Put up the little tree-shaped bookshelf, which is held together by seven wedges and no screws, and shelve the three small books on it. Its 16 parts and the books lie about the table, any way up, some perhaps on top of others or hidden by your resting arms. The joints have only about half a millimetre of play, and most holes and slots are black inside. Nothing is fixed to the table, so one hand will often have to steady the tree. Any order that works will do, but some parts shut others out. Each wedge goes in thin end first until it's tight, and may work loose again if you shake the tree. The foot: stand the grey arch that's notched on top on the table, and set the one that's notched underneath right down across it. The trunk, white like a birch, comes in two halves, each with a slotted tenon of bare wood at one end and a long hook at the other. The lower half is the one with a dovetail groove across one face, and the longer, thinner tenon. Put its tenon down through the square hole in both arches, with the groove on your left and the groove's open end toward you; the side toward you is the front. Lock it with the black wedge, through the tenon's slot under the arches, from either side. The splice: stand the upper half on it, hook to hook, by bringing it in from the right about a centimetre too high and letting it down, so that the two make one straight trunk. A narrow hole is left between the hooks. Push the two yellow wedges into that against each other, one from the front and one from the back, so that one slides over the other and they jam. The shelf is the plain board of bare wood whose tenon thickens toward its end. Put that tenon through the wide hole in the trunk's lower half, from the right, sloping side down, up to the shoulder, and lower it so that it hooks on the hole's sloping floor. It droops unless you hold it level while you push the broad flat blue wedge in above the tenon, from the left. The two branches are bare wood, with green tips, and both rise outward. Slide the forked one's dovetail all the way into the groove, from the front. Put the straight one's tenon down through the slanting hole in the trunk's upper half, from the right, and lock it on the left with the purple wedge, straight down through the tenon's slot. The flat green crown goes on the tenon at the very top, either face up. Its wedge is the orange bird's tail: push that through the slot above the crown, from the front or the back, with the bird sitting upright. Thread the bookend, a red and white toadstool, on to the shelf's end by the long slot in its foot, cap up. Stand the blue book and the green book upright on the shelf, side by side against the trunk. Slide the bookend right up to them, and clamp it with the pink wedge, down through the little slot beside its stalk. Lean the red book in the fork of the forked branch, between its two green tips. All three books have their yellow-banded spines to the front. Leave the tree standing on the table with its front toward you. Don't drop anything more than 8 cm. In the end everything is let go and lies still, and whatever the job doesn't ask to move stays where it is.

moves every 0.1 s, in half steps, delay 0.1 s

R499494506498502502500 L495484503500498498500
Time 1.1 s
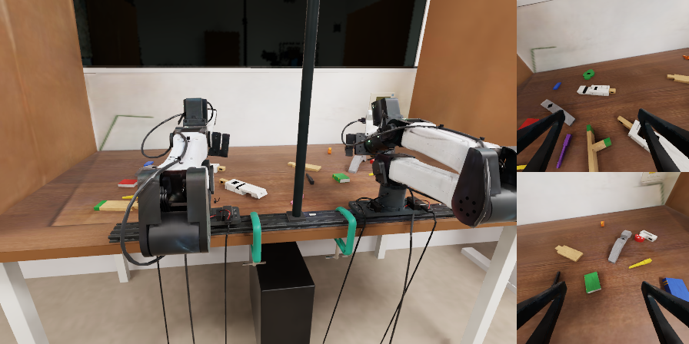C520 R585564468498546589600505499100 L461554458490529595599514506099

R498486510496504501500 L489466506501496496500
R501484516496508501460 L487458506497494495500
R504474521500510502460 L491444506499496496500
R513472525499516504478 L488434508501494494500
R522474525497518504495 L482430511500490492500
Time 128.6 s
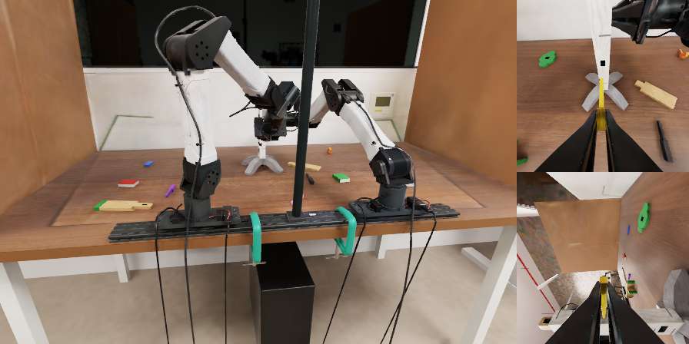C520 R500550534402499481500600496009 L507558487484561578598505517011

R489538524 L508472500511496494490
R492542529496506497492 L507474495509496496490
R496546532494508497492 L507476495509496496490
R498546530496510497492 L507476497509498496490
R499546528496510497492 L504476499509498496490
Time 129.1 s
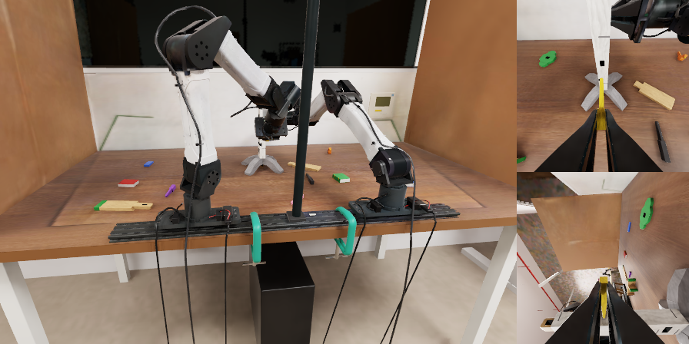C520 R499549533402499478500600496009 L508558487483560578598504518011

R499546528496510497492 L504476499509498496490
R499544528496510497492 L504476499509498496490
R499546528494510497492 L504476499509498496490
R499542524494510497492 L504480499509498498490
R500528518496510499492 L502486500507498497490
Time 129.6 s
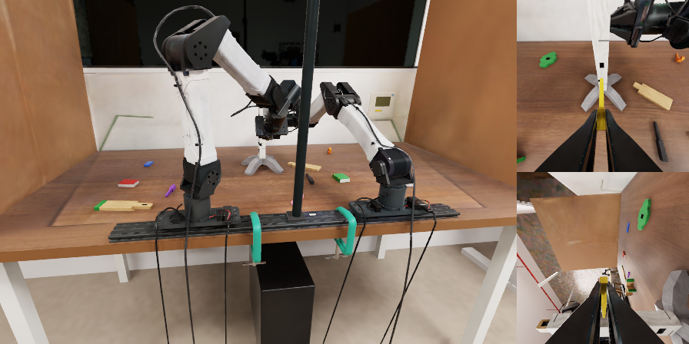C520 R498553534402500478501600495009 L508556487484559579598503518011

R501508515500508500492 L500494500
R502498509
R503498505
R504498503
hold
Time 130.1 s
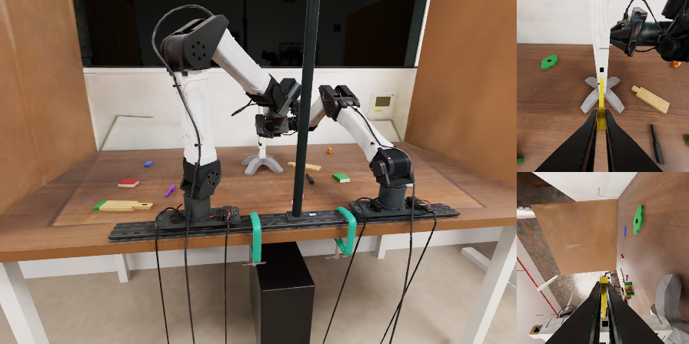C520 R498555536402500482501600495009 L508554487484557581598502519011

hold
hold
hold
hold
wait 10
R507500497500502500492 L498500508
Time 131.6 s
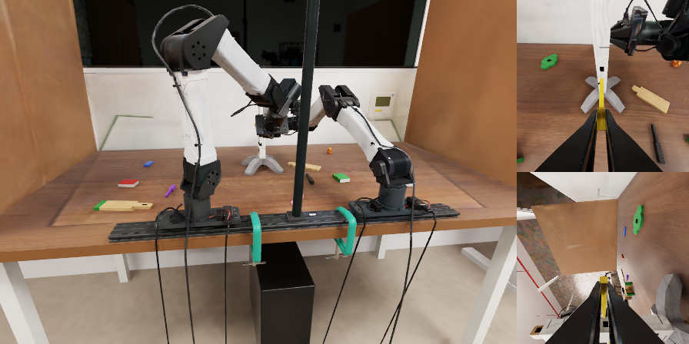C520 R498555536402500482501600494009 L508555487484557581598502519011

R509500496 L497500514
R511496494500506500492 L495502517
R511484498 L497504516
R511474498504506501492 L494506519
R513464498506506501492 L496508522
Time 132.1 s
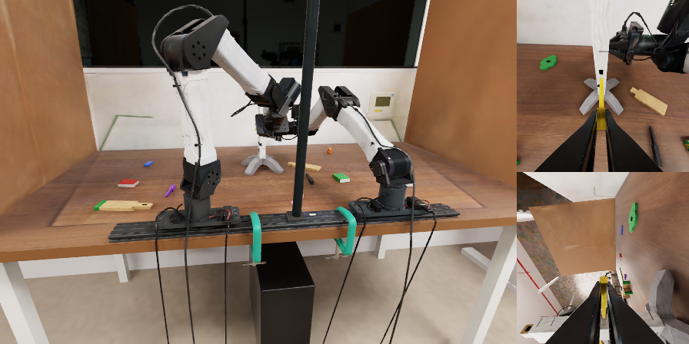C520 R499560534402500482502600492009 L508554488484556581598500519011

R513462496507506503492 L495508524
R510462502507506503492 L498510520495502503490
R509468506502506500492 L501506516
R507472507 L503504515
R507470507 L503502515
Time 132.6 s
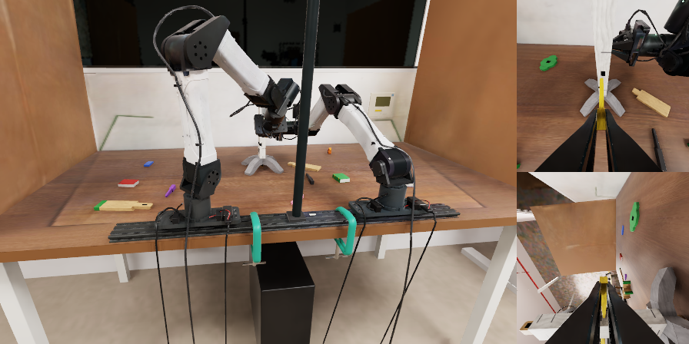C520 R499559533401500483501600493009 L507555489484556581598500519011

R507470505506504501492 L503502515
R507472505506504501492 L503502515
R507476505506504501492 L504500511
R503486505 L503496507
L501496504
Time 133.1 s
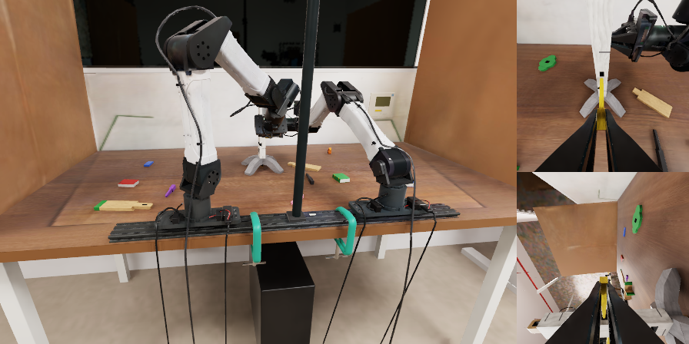C520 R500555533401500485501600495009 L508555490484557581598501519011

R498504500
R498504500
R498504498
R500504498
R498504498
hold
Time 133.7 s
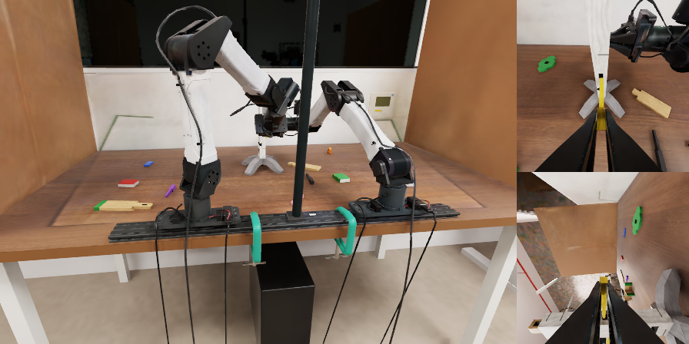C520 R500555534401500486501600495009 L508555491484557581598501518011

hold
R495502495500496500492 L500500502
R492502490 L497502504
R490502488500494502492 L497502504
R492502486500494502492
R492504486496494501492
R492510486492494498492
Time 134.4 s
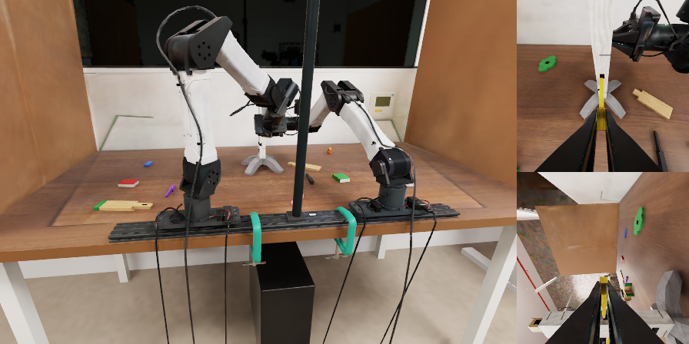C520 R500554534401499486500600497009 L507555491484557580598501519011

R492508488494494499492
R492508488496494499492
R492508488496494499492
R492508488496494499492
R492508488496494499492
R492508490496496499492
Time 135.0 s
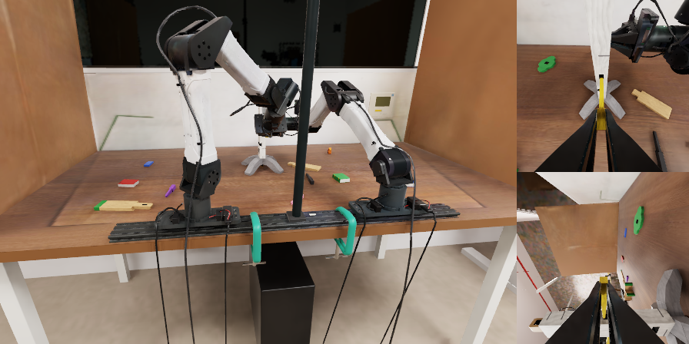C520 R500554533401499486500600496009 L508555492484557581598501518011

R492508490
R493508493
R497506495
R500504500
R502504502
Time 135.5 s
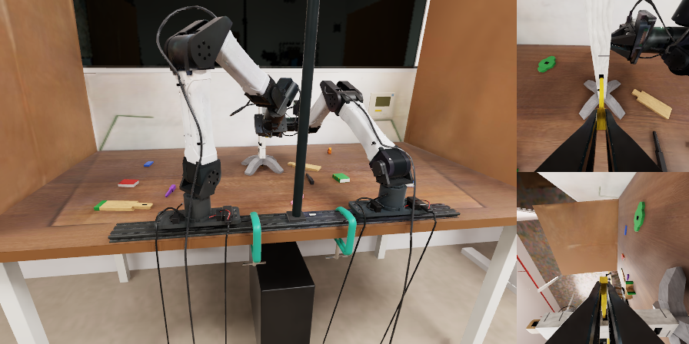C520 R499555532401499484500600495009 L508555492484557581598501518011

R502504502
R502504502
R502504502
R502504502
R502504502
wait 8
R505504505 L498502502
R511506508502504498492 L497502506
R511504508 L497502506
R507502505 L499502506
R505496505 L500500508
R505496505 L500500510
R505496505 L500500512
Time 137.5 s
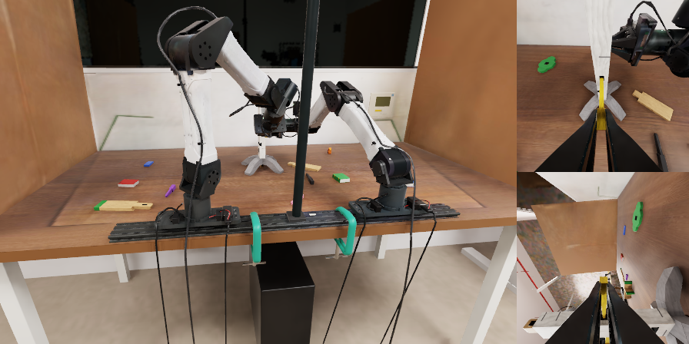C520 R499556532401500484501600495009 L507555493484557581598501519011

R505496505 L500500510
R505496505 L503500507
R505496505 L503500505
R504494503 L503500505
R502494500 L503500505
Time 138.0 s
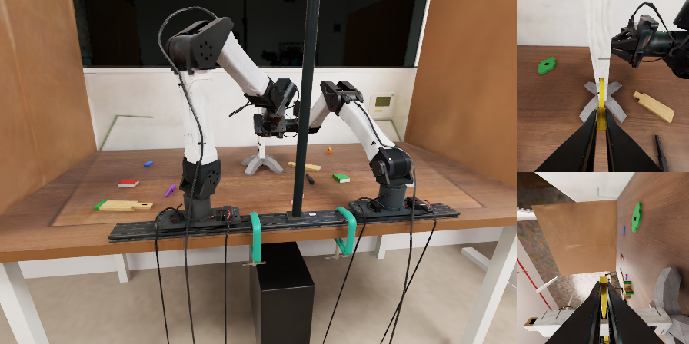C520 R500556532401500484501600495009 L507555493484557581598501519011

R500494500 L503500505
R500494500
R500494500
R500494500
R500494500
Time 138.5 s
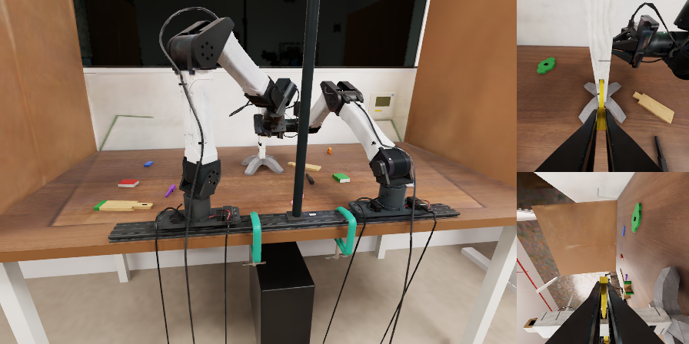C520 R500556532401500484501600495009 L507555494484557581598501519011

R500494500
R500494500
R500494500
R500494500
R500494500
R500494500
R500494500
R500496500
R500496500
R500496500
R500494500
R500496500
R500496500
R500496500
R500496500
R500494498500502500492
R503494496500504500492
R503496494500506500492
R503500496500508500492
R500504492
R494504487498500500492
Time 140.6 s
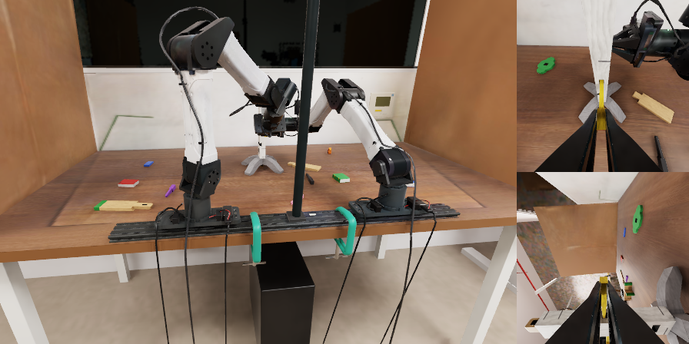C520 R501555532401500487501600496009 L507555494484557581598501519011

R492504488
R494502487
R497502483
R497502485
R496502487
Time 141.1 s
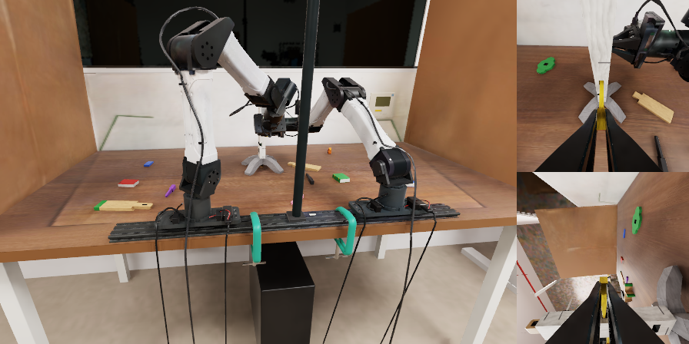C520 R501555531401501489501600496009 L507555494484557581598501519011

R496504489
R496502489
R496504489
R496504489
R496504491
R498504491
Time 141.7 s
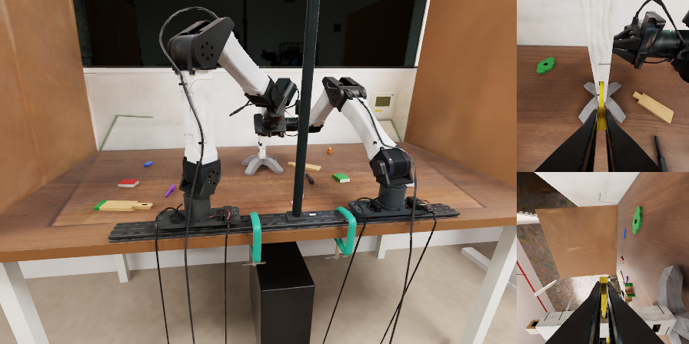C520 R501555531401500489501600496009 L507555494484557581598501518011

R498504491
R497504493
R497504493
R497504493
R497504493
R497502493
R497504493
R497504495500498500492
R496504497502500500492
R497502493498498500492
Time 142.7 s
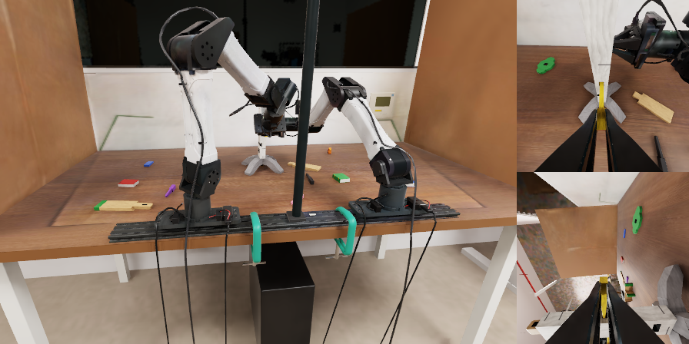C520 R501555531401500489501600496009 L507555494484557581598501518011

R496504487494494499492
R497506485492494498492
R497508485492492498492
R496508491496496497492
R494508497498500498492
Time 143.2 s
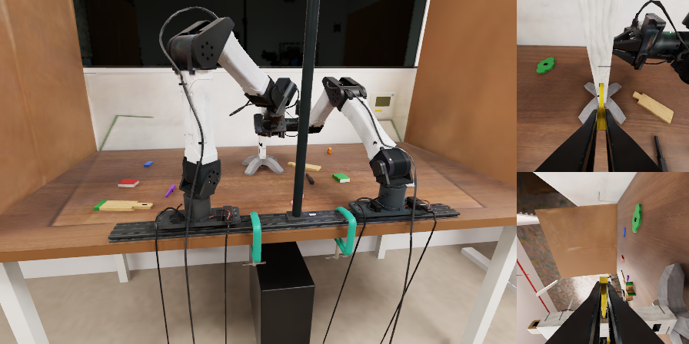C520 R501555530401500489501600494009 L507555494484557581598501518011

R494500501506502501492
R493496503510502502492
R494496497504500501492
R495496493500496500492
R496500491496496499492
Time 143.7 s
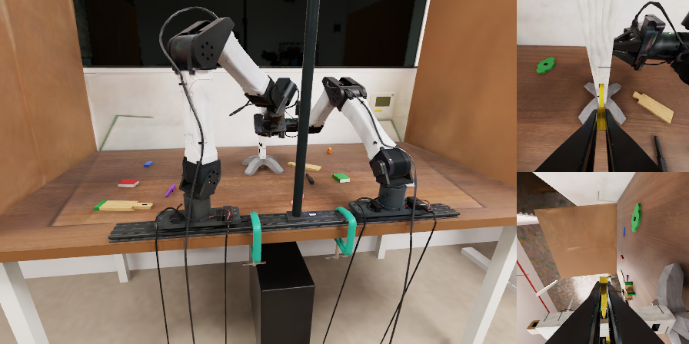C520 R501555530401500488501600494009 L507555494484557581598501518011

R496502489494494499492
R495500493498498500492
R494498499504500501492
R494498499
R494498499
R494498499
R494498499
R494498499
R494498499
R494498499
R499498506
R502498511500506500492
R502500511500506500492
R502500511498506500492
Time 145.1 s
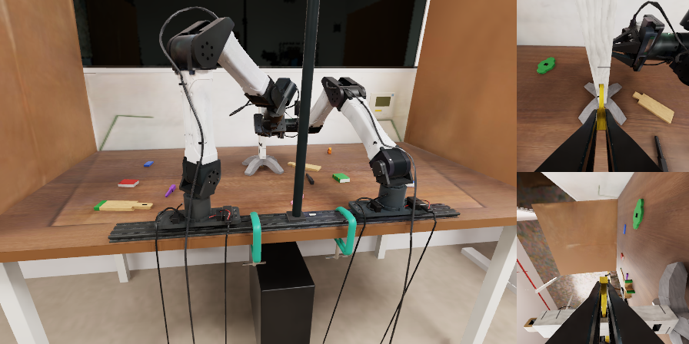C520 R500555528401500485501600496009 L507555494484557581598501519011

R502500509
R502500509
R502500509
R501500506
R501500504
R502500502
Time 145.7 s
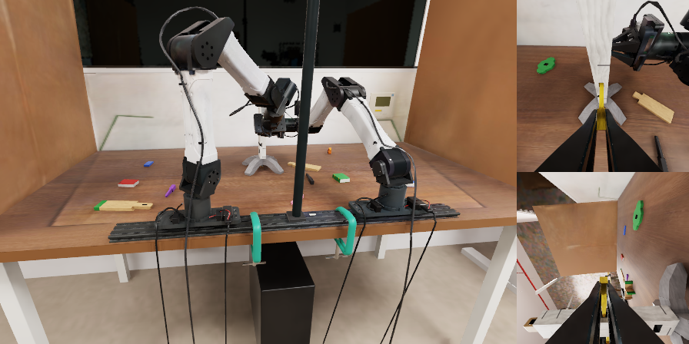C520 R500555529401500487501600495009 L507555494484557581598501519011

hold
hold
R503500493502500500507 L497500506500500500507
R505500485502498500500 L495500513
R504498478 L496500522502502498500
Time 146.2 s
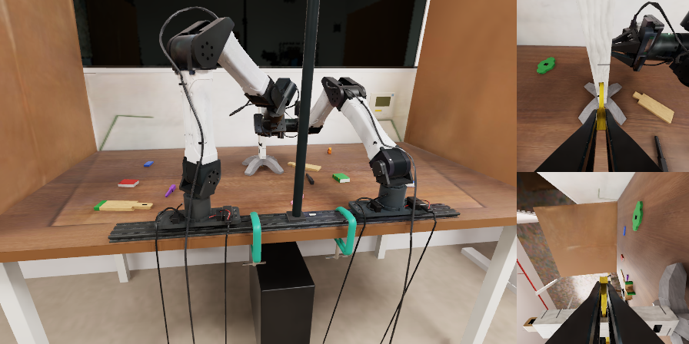C520 R501556528401500488501600495010 L507555494484557581598501518011

R505492474504496499500 L495500526
R503486474506494499500 L495502527
R501488472508494502500 L495500527
R502490470508494502500 L494500529
R502496468504494501500 L494500531
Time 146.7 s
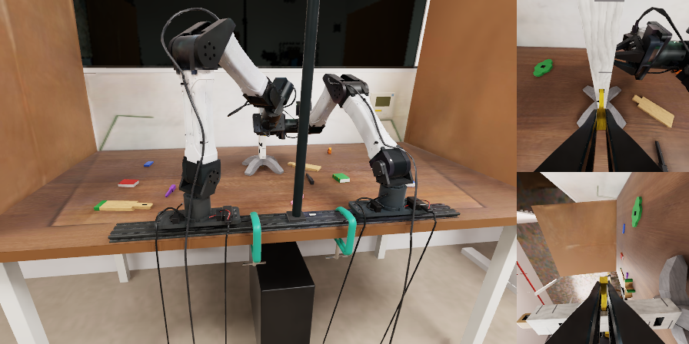C520 R502555525401501488502600495010 L506555498486557581598500517011

R502494470504494501500 L495502524
R502496470504496501500 L495502517
R497500461502486500500 L492494521506498499500
R493502452500478500500 L489484526511494498500
R490502437502468502500 L486476530515490497500
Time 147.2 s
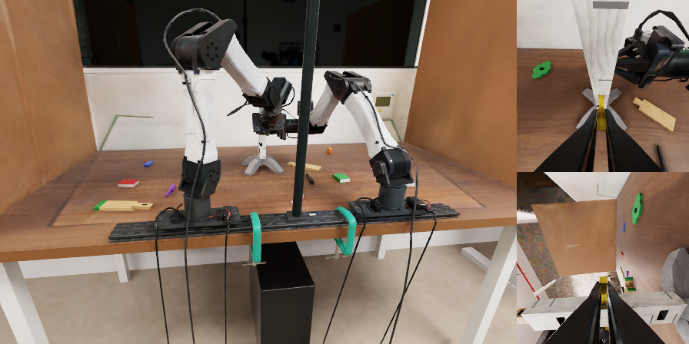C520 R502555522401502489502600495010 L506555500486556581599500517011

R487502420504460503500 L485468536522488494500
R485504409503454505500 L483464537525486495500
R483502399505448507500 L480460539525486495500
R482506403497448506500 L480460531517486497507
R482506403493448507500 L480458531511488496500
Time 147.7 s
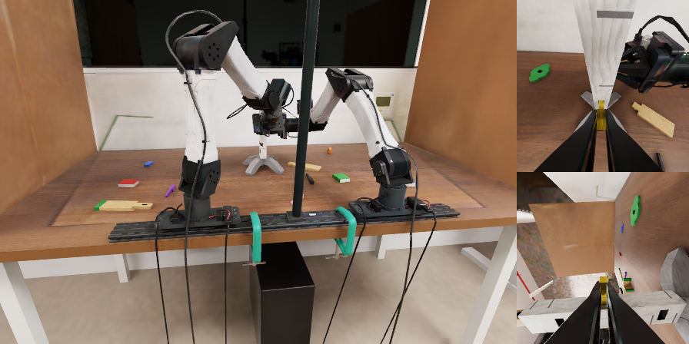C520 R503555522401504490504600497010 L507555502487553584599498517011

R482506403490448508500 L481454533509488494500
R482508403486448508500 L481452535507488493500
R484508403488448508500 L485452534512488492500
R484506403492450509500 L488452532518488493500
R489502422498458512500 L489464524515490495500
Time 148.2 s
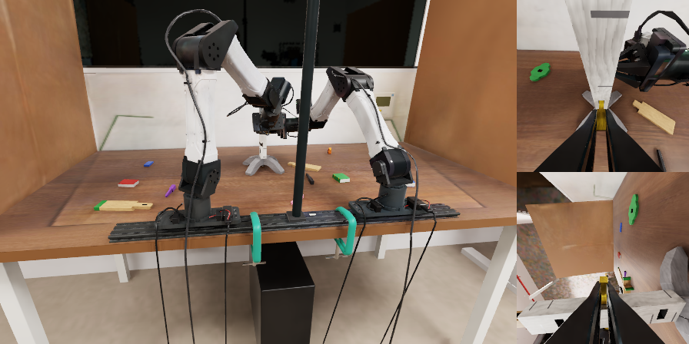C520 R502555521401506489506600495010 L506555502487555582599499516012

R494502438500466512500 L493472517511492496500
R496506448496470509500 L493480513509492498500
R495514450489470504500 L494482511509494498500
R496516458489474502500 L495486507506494499500
R496514467489478502500 L495492503504496501500
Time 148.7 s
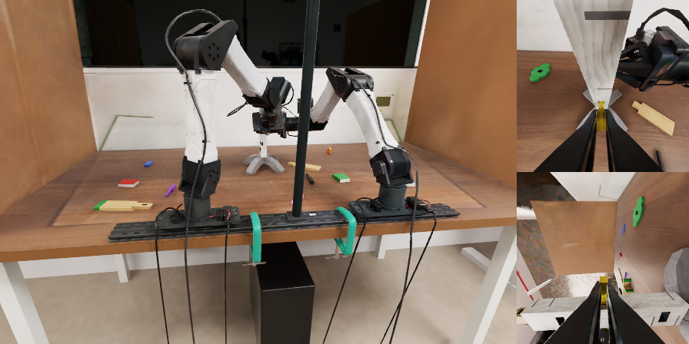C520 R502553521401503490503600500010 L506554502487555583599499516012

R499514471491482502500 L496494501502496500500
R500514478491484502500 L496498497500498502500
R500514482492488500500 L499500496
R500512488492490500500 L497504493498498502500
R503512494494492501500 L496508491495500503500
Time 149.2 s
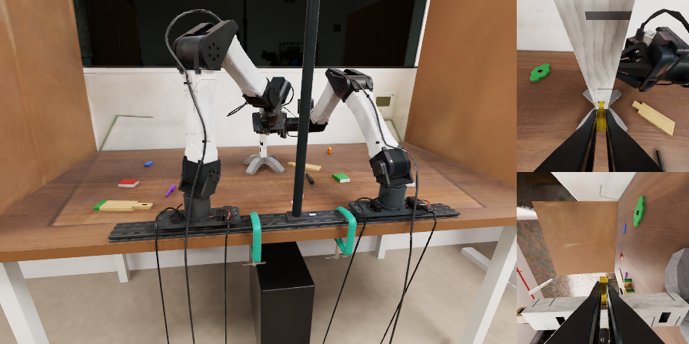C520 R502553521401502490502600500010 L506555502487555583599499516012

R501512494494492501500 L495506493
R501512494494492501500 L497506493
R501512494494492499500 L497504495
R501512494494492499500 L497504495
R501510494494494499500 L497504495
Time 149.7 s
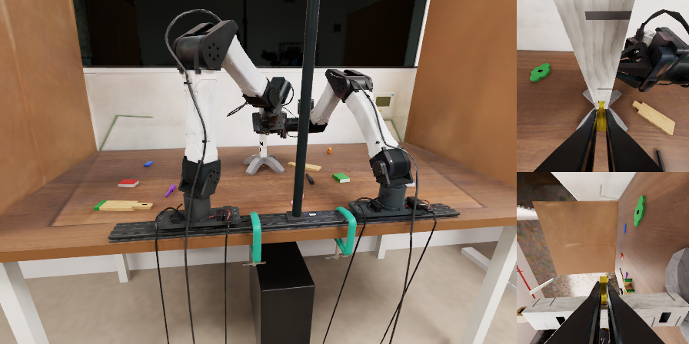C520 R502553521401501490501600499010 L506555502487555582599499516012

R503510494496494501500 L497504495
R503510494496494501500 L497502495
R503510494496494499500 L497502495
R503508496496494499500 L498502498
R502506498
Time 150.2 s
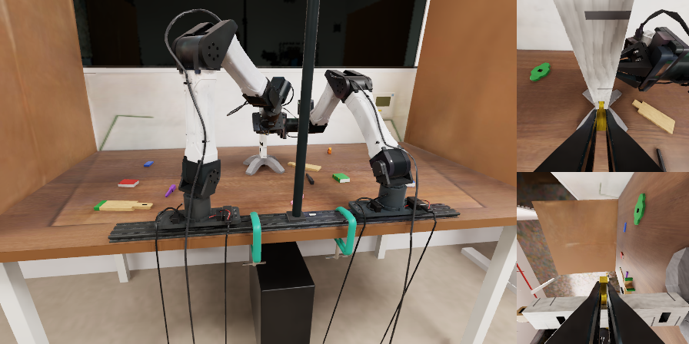C520 R502554521401501488501600498010 L506555502487556582599499516012

R502506498
R500506498
R501506496
R500506498
R500506498
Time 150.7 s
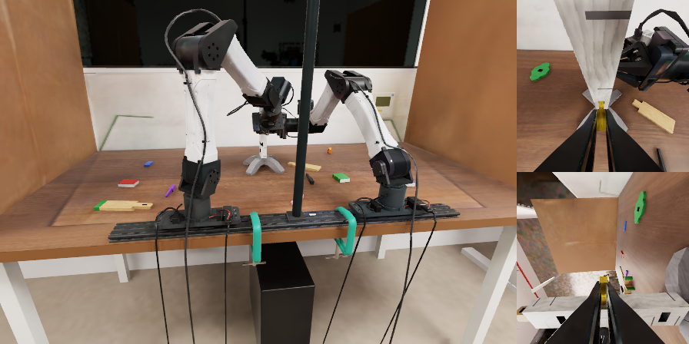C520 R502554521401501487501600498010 L506555502487556582599499516012

R500506498
R500506498
R500506498
R500484502504502501500 L509474514509500494500
R499462506507504503500 L521448529516502489500
R499464506507504503538 L520452524516502491538
R499464506507504503538 L518454524514502491538
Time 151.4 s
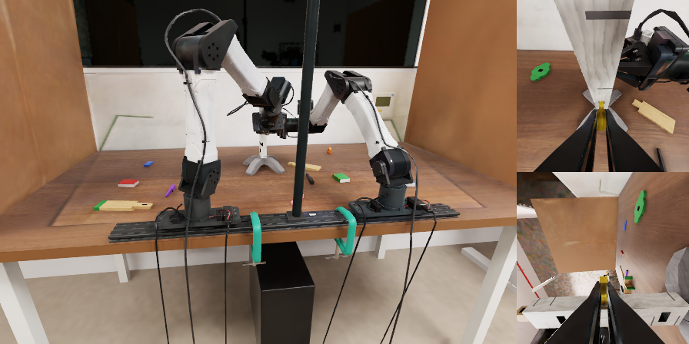C520 R502554520401501486501600497019 L506554502487556582599499516021

R498466510512506502519 L516460521512500492518
R499468514514510503500 L515464519512502492500
R499466516516510503500 L513466517511502494500
R499464518518512503500 L513470517509502494500
R497466516516512503500 L510474512507500495500
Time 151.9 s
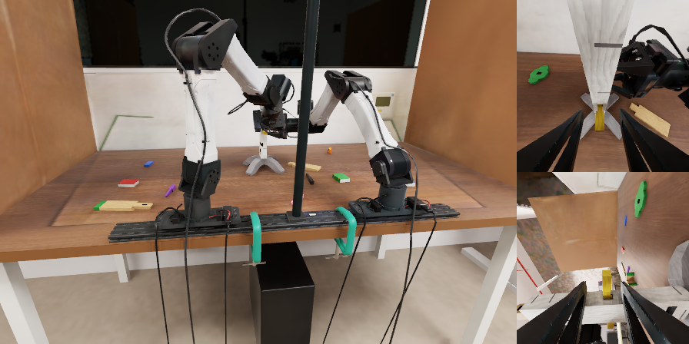C520 R503554519401501483502600494047 L507552503488553584599497516049

R497466514514510503500 L508480510507500497500
R529478510508506502500 L499494484500500500500
R556498503500502500500 L494502458495498505500
R566516495494498497500 L490504447493496507500
R566518495501498496526 L480488433
